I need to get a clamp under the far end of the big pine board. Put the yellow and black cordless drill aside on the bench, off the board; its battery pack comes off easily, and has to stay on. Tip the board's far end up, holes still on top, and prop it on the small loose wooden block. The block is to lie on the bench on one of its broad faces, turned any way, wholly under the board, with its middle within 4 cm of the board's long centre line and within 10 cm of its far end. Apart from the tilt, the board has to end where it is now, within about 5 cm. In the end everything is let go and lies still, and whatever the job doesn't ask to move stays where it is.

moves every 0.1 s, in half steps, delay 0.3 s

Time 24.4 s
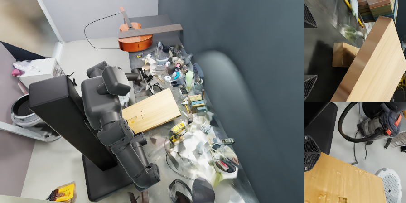C555 R438808392451571551580512559000e492726284 L519794476556534425420500440077e424735479

R514516492 L495498505
R514516492
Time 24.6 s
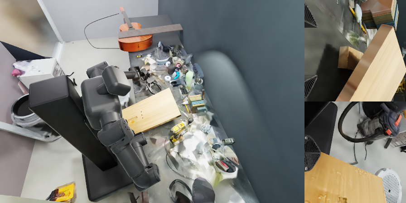C555 R438808392451571551580512559000e492726284 L516794481559535427422500437077e420735481

R514516492
R514516492
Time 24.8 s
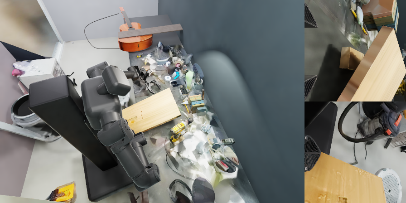C555 R438808392451571551580512559000e492726284 L514793483560535428423500436077e418734481

R514516492
R514516492
